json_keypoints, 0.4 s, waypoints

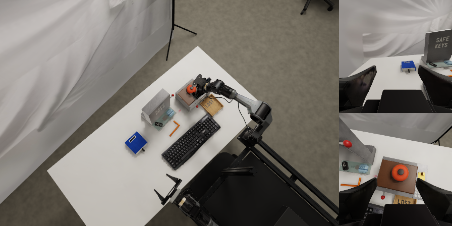R 459 -221 205, 51 9 -86, 18 -98 0, 91. L 187 326 225, 99 14 -9, 13 -98 -15, 100. Camera 189 252 1434, 21 -19 -96, -68 -73 -1
{"right": {"points": [398.5, -232.0, 307.7, 449.3, -166.4, 204.7, 469.5, -275.9, 205.0]}, "left": {"points": [68.5, 309.4, 235.9, 194.5, 267.6, 216.7, 179.2, 385.1, 234.2]}}

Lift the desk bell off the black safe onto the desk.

{"right": {"points": [431.4, -236.7, 285.7, 477.3, -173.1, 179.2, 493.5, -283.1, 178.6]}}
